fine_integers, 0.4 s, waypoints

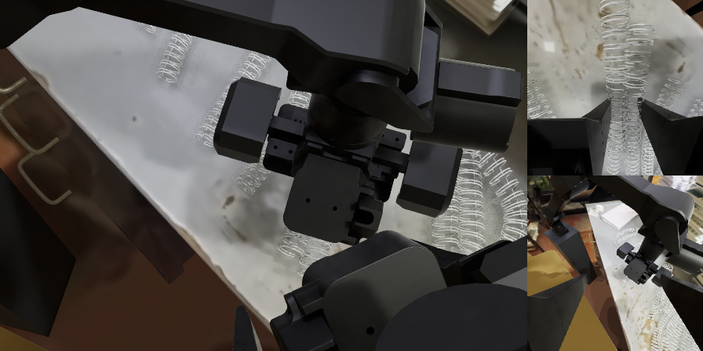R 138 -79 278, 30 70 -65, 92 -38 1, 86. L 265 9 32, -3 3 -100, -44 90 4, 28. Camera 45 -119 714, 25 23 -94, 68 -74 0
13834,-7886,27772,-20792,-13946,-9674,8600,26507,923,3206,7058,-30376,-566,2777

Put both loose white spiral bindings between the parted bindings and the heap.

13832,-7884,27780,-20788,-13946,-9675,8600,26507,923,2206,7109,-30400,-573,2274
